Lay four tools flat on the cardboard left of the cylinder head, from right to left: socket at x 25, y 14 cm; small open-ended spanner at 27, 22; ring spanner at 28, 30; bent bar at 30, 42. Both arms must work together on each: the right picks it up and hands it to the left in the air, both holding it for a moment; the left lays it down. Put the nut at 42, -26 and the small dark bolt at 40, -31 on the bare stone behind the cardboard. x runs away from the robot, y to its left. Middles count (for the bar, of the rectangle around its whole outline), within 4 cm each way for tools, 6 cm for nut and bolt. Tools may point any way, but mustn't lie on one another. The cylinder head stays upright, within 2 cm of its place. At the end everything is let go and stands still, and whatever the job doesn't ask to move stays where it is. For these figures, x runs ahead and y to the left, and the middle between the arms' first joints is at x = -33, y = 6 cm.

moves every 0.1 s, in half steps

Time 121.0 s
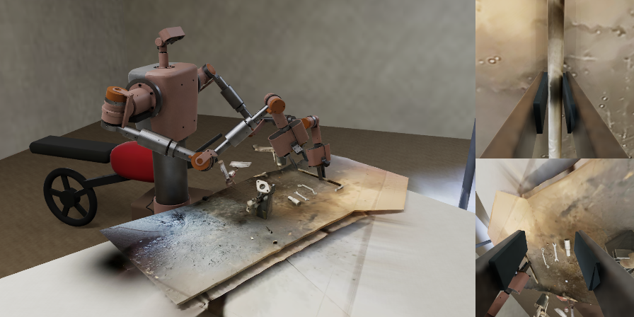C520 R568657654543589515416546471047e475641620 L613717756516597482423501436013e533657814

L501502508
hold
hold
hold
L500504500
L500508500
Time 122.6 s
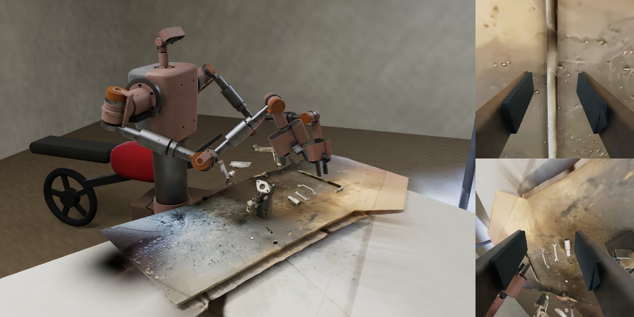C520 R568657654543589515416546471047e475641620 L613711755516597481423500437042e535655814

L498472501
L498472501
L500484500
hold
hold
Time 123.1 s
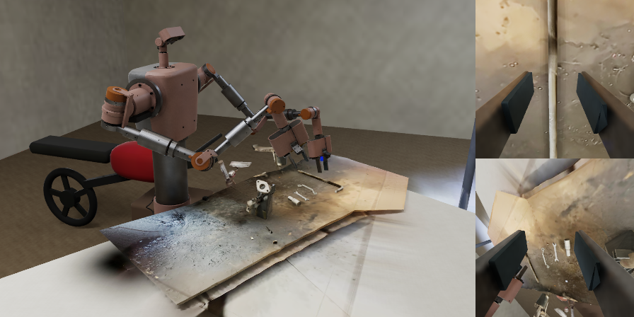C520 R568657654543589515416546471047e474642619 L613706754516597481423500437042e536654814

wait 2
R481572437497512516500e483524478
R416726305489534551500e442568432
R427684339490526542500e451554444
R370714312491532555500e432562434
R405642378494522536500e453540456
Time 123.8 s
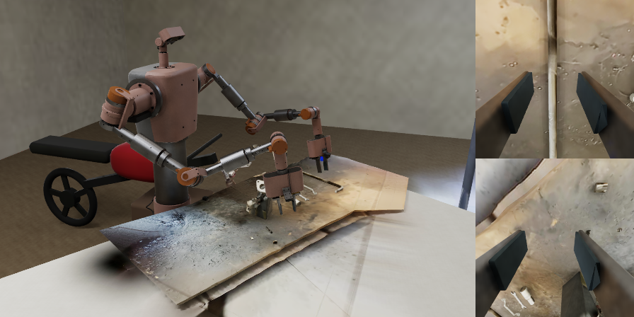C520 R548700617511599502401511489047e464652608 L613706754516597481423500437042e536654814

R394628384494520534500e452538458
R446560448497508516500e476518481
R472530472497506510500
hold
hold
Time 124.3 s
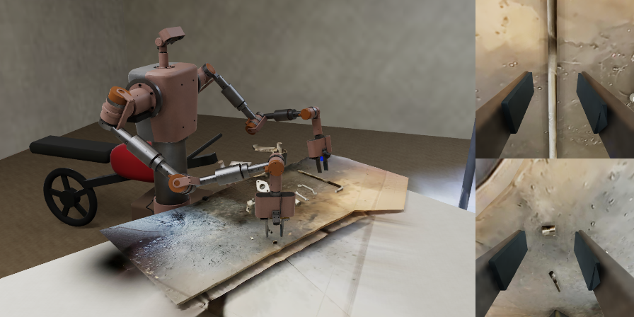C520 R538711607500600500400500495047e459657603 L613706754516597481423500437042e536654814

hold
hold
R504512499500494500487
R504522500500490500487
R503522501500492500495
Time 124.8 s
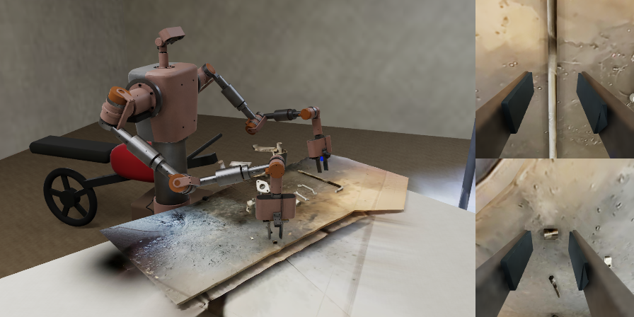C520 R539714606500600499400500491035e459657603 L613706754516597481423500437042e536654814

R502518499
R500516500
R498514501
R500514500
R500514500
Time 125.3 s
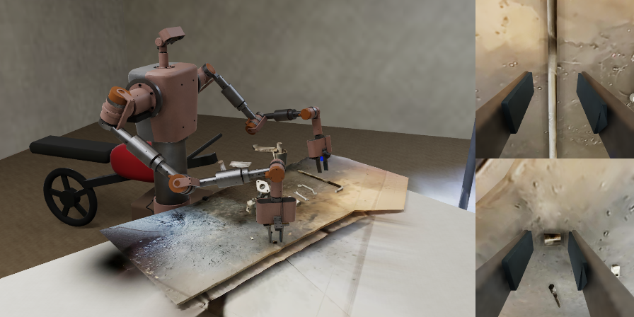C520 R539717606500600499401500490035e458658604 L613706754516597481423500437042e536654814

R498514501e497508514
R498508501e499508515
R501502502502502499466
R501500502502500499466
R500500500500500500486
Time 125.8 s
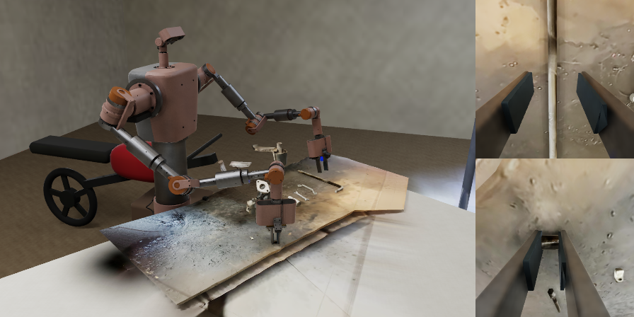C520 R539719606500600500401500489015e458659606 L613706754516597481423500437042e536654814

R500500500500500500486
R500500500500500500486
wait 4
R504476499
R507450497500498500490
R530434482495486493490
R552426468491478488490
R553448465489476487490
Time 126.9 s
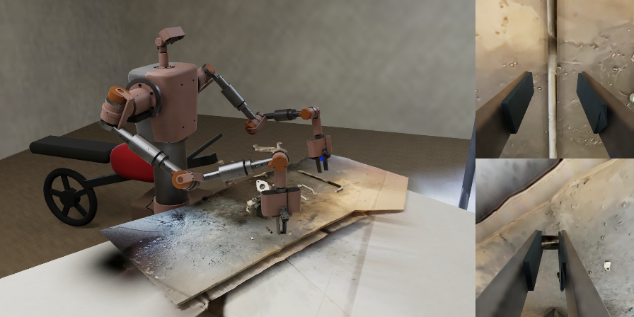C520 R546705603506600496403505478015e462653604 L613706754516597481423500437042e536654814

R548472467489476487490
R542494469489476489490
R543504471489476489490e505498507
R543510471489476489490e504502509
R541514472489476489490
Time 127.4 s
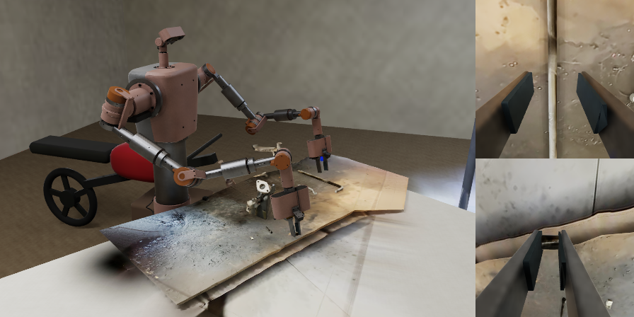C520 R558704594518598489412511454015e464650603 L613706754516597481423500437042e536654814

R541516474489476489490
R541518472489476489490
R538522471489476489490
R537524473491476488490
R522516483495486493490
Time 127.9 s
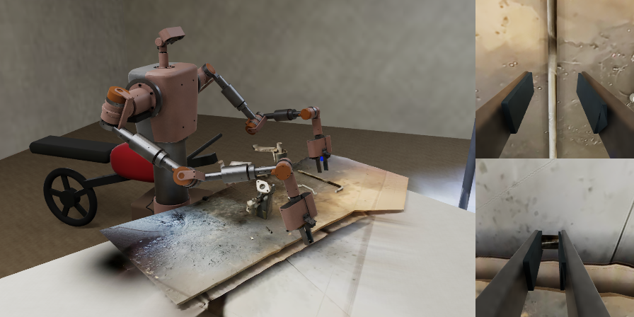C520 R568709588531594486426515434015e463650602 L613706754516597481423500437042e536654814

R515516488495490493490e495510510
R517522489493486492490e493514511
R516524492495488493490
R510516492497492497490
R504514494497494499490
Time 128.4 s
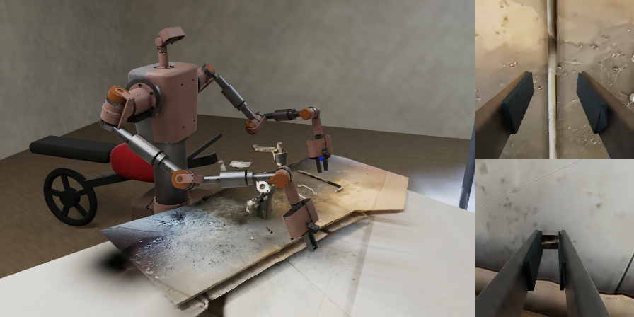C520 R572714585537592485433515427015e462653603 L613706754516597481423500437042e536654814

R504514499497494499490
R502514499
R502514499499496498490
R502514499e493512511
R501512497499496498490e496512512
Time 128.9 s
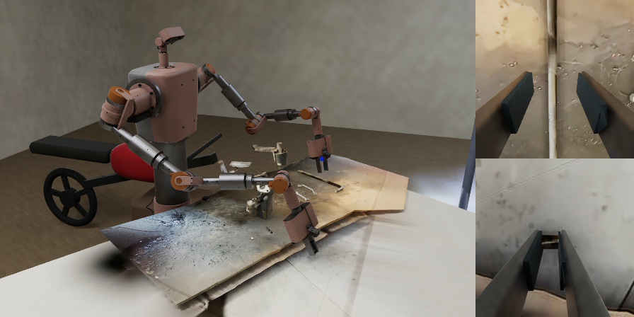C520 R572717585539591485437514424015e461654603 L613706754516597481423500437042e536654814

R502510499
R500506500499500498514
R500502500497500499514
R500502500500500500506
hold
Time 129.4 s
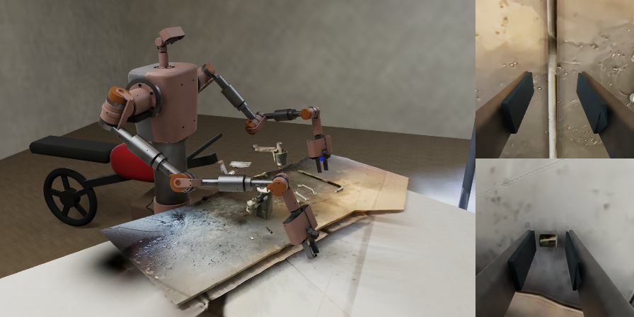C520 R572719584540591485437514423029e461655604 L613706754516597481423500437042e536654814

hold
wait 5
R495474504501502502500
R491448510503506503500
R474434527504510505500
R458430541507512506500
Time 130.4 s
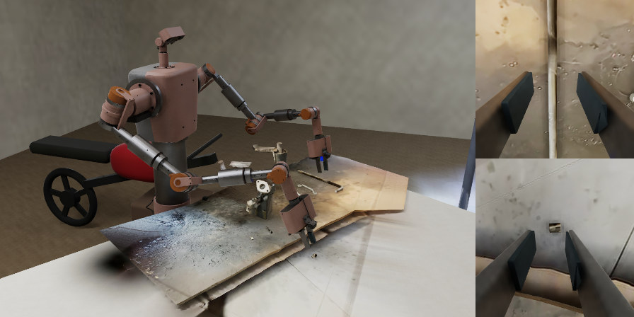C520 R570710587537592485433515427029e461655604 L613706754516597481423500437042e536654814

R460448543507512506500
R463470539507512506500
R465482539507512508500
R465484539507512508500e502508527
R466488541507512508500e502510529
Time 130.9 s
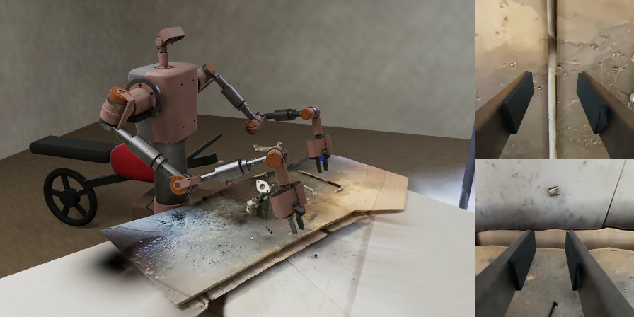C520 R559702597529595487424514436029e460657607 L613706754516597481423500437042e536654814

R465492543507514508500
R465498543506512511500
R467500544506512511500
R467502544507512508500
R466504545507512508500
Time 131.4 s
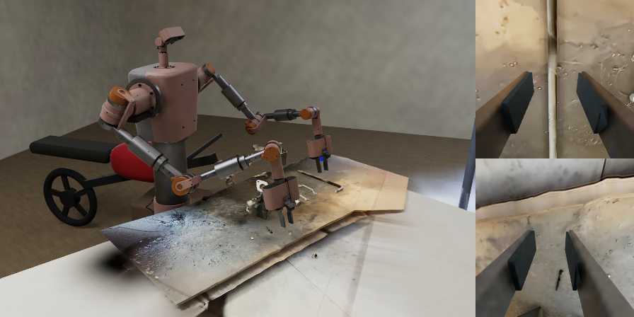C520 R550701610518598491415511449029e460659614 L613706754516597481423500437042e536654814

R467506542506512511500
R467508544506512511500
R467510544506512511500
R469512542506510511500
R482508526504506505500
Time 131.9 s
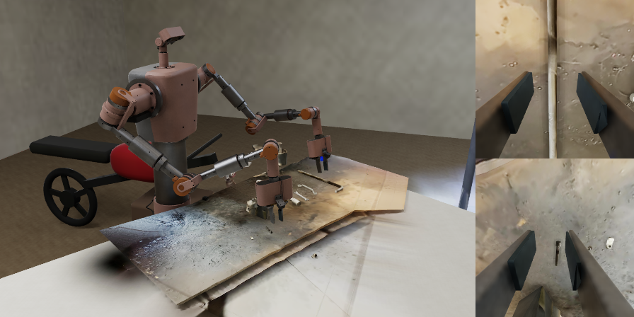C520 R542704621509599495409506458029e460661619 L613706754516597481423500437042e536654814

R486512520504506505500
R484516521505508507500e497502499
R484516521504506505500e498502494
R489512515501502504500
R494512507501502504500
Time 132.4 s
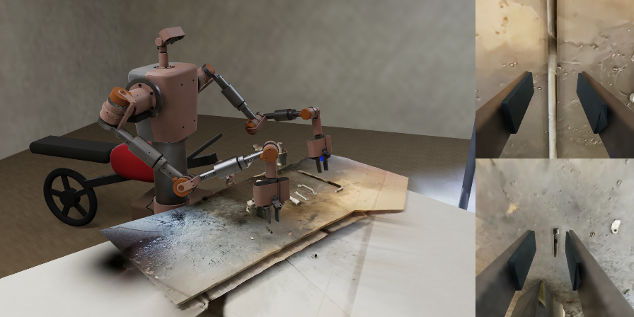C520 R539706625505600498407504463029e459662620 L613706754516597481423500437042e536654814

R496514506501504504500
R495514504501504504500
R497512503501502504500
R497512503501504504500
R497512503
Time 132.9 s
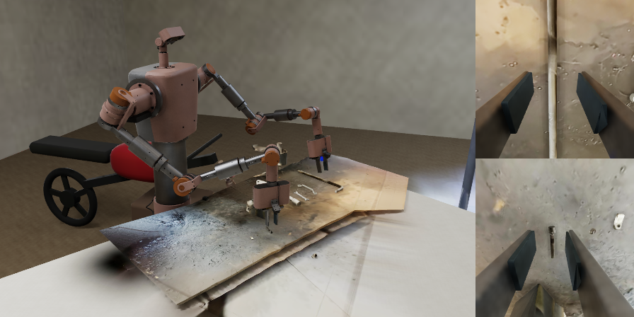C520 R537710626501600499406501466029e459662621 L613706754516597481423500437042e536654814

R497510503501502504500e500498489
R499504503e501496487
hold
hold
hold
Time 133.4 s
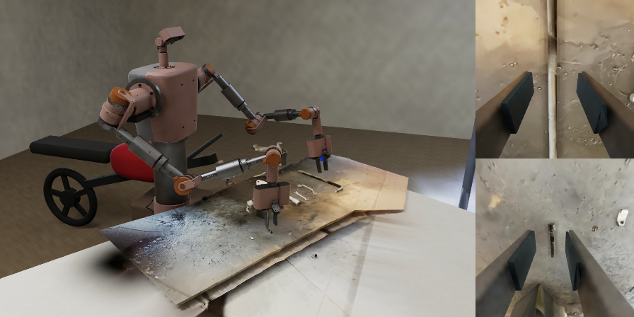C520 R537711627500600500406500467029e459662620 L613706754516597481423500437042e536654814

hold
R501514497500498500500
R501524497500496500500
R500522500500496500500
R500518500
R500516500
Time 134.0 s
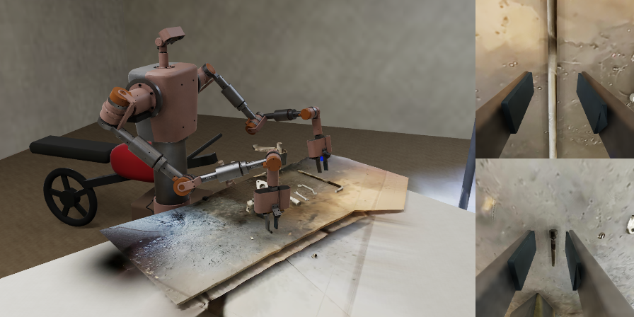C520 R538715627500600499406500465029e459663619 L613706754516597481423500437042e536654814

R500514500
R500512500
R498512501e496502489
R498514501e495502487
R499510498
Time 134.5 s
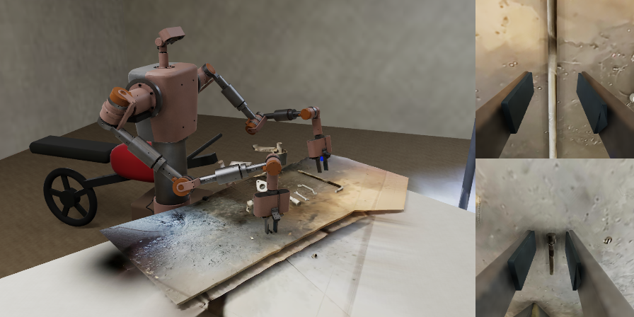C520 R537719627500600500406500465029e458663618 L613706754516597481423500437042e536654814

R500504500500500500471
R500500500500500500471
R500500500500500500491
R500500500500500500493
R500500500500500500493
R500500500500500500493
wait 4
R502474495
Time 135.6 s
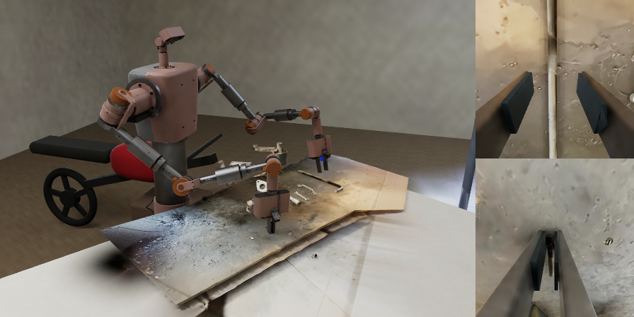C520 R537719627500600500406500465008e458663618 L613706754516597481423500437042e536654814

R506450487
R517442466501502497493
R525444448
R528458443500510496493
R523476448501518491493
